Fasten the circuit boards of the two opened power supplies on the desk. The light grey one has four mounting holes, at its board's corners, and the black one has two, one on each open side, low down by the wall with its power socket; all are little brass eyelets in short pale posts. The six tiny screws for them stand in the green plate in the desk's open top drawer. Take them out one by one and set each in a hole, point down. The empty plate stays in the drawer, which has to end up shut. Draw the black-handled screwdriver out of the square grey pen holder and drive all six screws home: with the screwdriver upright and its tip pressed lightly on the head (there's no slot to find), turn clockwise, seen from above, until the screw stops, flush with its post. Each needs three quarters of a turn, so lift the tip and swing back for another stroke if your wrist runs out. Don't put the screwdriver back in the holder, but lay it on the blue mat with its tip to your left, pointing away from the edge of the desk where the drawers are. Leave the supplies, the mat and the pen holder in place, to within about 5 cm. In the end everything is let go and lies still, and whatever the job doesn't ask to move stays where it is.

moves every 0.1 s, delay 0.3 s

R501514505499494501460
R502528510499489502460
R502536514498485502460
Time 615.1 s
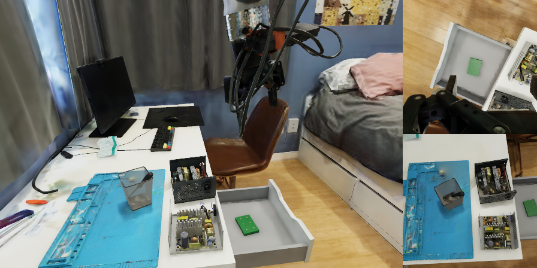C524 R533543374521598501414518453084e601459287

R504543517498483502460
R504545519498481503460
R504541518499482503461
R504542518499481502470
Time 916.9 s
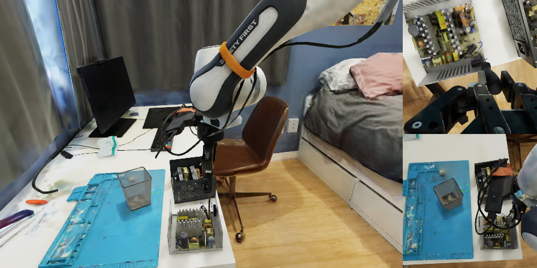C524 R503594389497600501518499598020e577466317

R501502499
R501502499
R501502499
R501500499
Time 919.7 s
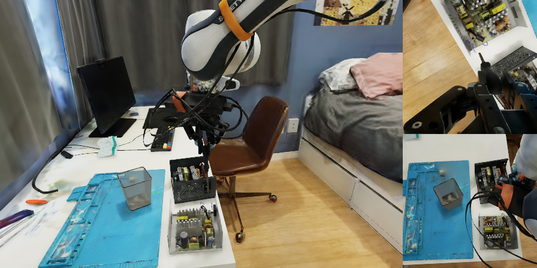C524 R500576390500600499405501531020e582464315

R500489507501490500490
R500489507501493500490
R500489508501495500490
R502490507501497500490
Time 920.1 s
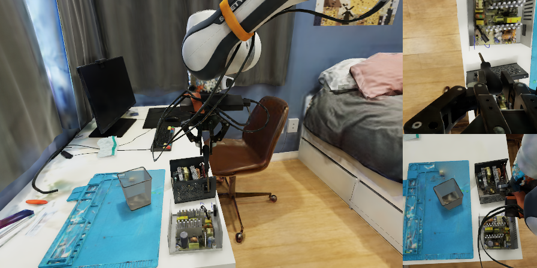C524 R501576390500600499400500497020e582464315

R502493505
R502496501
R501498499
R501499498
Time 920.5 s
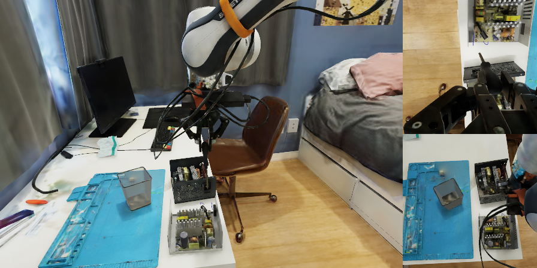C524 R500574392500600500400500493020e582464315

R501500498
hold
hold
hold
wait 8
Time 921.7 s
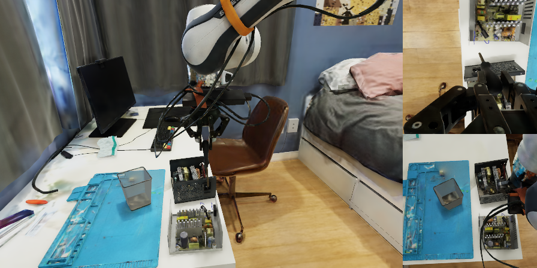C524 R501573392500600500400500492020e582464315

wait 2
R500501498501493500490
R500501494501486500490
R500502492500480501490
R500503491500476501490
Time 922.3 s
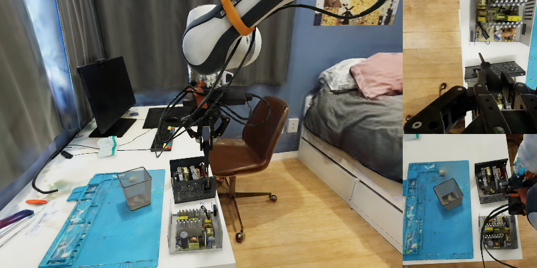C524 R501573392500600500400500492020e583463315

R500507492500478501490
R500511492501482502490
R499520495501489502490
R498529498501495502490
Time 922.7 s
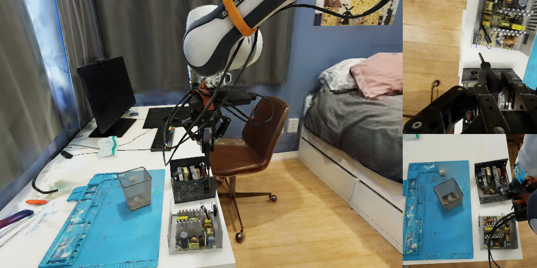C524 R502574390501600499403501476020e583463314

R497532500501499501490
R496532503501501501490
R494530504
R494526505500502501490
